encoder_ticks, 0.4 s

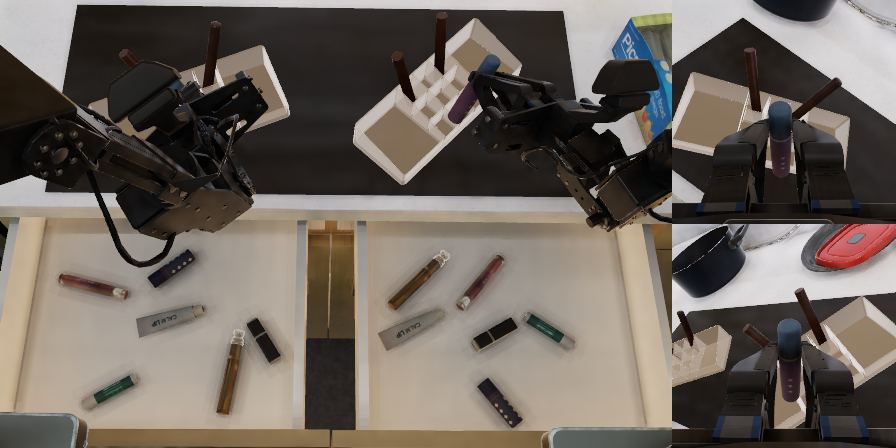R joints 2 43 41 -30 -70 28, 452 -177 129, 84 48 -25, 36 -84 -41, 17. L joints -40 34 35 -73 -55 2, 420 152 129, 81 33 -48, 50 -81 30, 18. Camera -13 -8 810, 39 -1 -92, 1 -100 2
2073,2532,2515,1710,1248,2368,17,1594,2436,2441,1219,1420,2073,18

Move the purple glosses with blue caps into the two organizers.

2065,2573,2379,1576,1285,2279,4,1628,2496,2351,1248,1365,2217,5
